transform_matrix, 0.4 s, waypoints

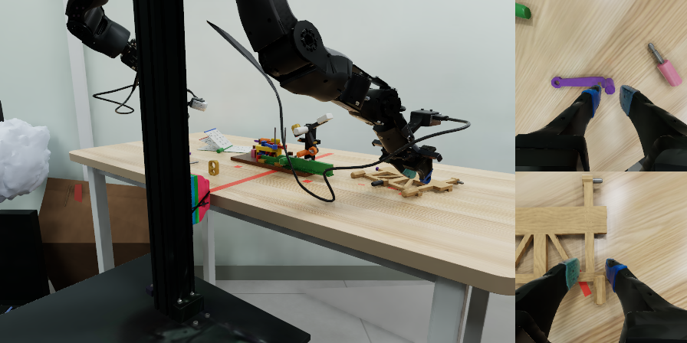R 367 -351 34, 58 -29 -77, -45 -89 0, 28. L 258 264 50, 17 -20 -97, -79 -62 -1, 22. Camera -400 -547 230, 75 61 -25, 63 -77 0
right matrix: 0.684 -0.448 0.576 0.367 -0.345 -0.894 -0.286 -0.351 0.643 -0.003 -0.766 0.034; gripper: 0.028
left matrix: 0.592 -0.787 0.171 0.258 -0.762 -0.616 -0.198 0.264 0.262 -0.013 -0.965 0.050; gripper: 0.022

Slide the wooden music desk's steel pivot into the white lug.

right matrix: 0.682 -0.435 0.588 0.388 -0.330 -0.900 -0.283 -0.356 0.653 -0.001 -0.758 0.013; gripper: 0.027
left matrix: 0.592 -0.787 0.170 0.257 -0.762 -0.616 -0.199 0.264 0.261 -0.012 -0.965 0.050; gripper: 0.021
